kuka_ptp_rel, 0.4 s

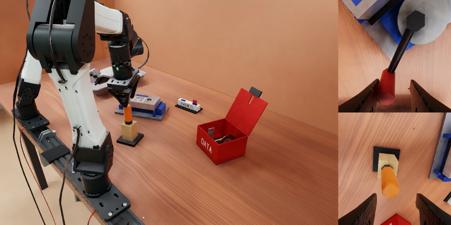R joints 37 82 65 -63 0 -84, 221 -83 159, 14 10 -99, 85 50 17, 49. L joints -13 116 84 -58 0 87, 369 169 67, 1 0 -100, -99 15 -1, 35. Camera -183 -695 521, 60 62 -50, 72 -70 0

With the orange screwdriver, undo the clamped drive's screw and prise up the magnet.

R: PTP_REL {A1 0.00, A2 0.00, A3 0.00, A4 0.00, A5 -0.14, A6 0.00}
R: GRIP(48.0)
L: PTP_REL {A1 -0.82, A2 -6.61, A3 -8.56, A4 2.37, A5 0.25, A6 -17.51}
L: GRIP(33.6)
